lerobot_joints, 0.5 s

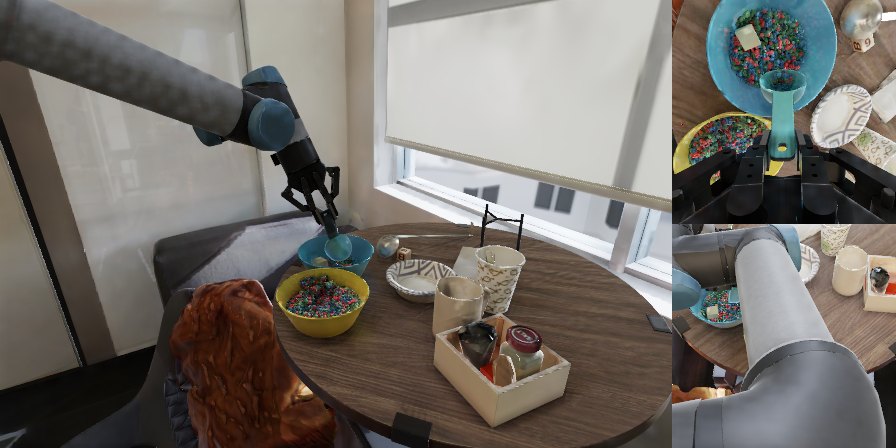R joints -196 -64 90 -129 -111 -69, 672 -139 179, 10 -40 -91, 76 -56 33, 20. Camera 85 -599 462, 74 55 -38, 58 -81 -4
{"j1.pos": -195.5, "j2.pos": -64.2, "j3.pos": 90.3, "j4.pos": -128.8, "j5.pos": -110.9, "j6.pos": -69.3, "grip.pos": 24}

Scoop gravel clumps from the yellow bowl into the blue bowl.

{"j1.pos": -187.0, "j2.pos": -55.8, "j3.pos": 80.7, "j4.pos": -117.7, "j5.pos": -129.0, "j6.pos": -62.7, "grip.pos": 0}
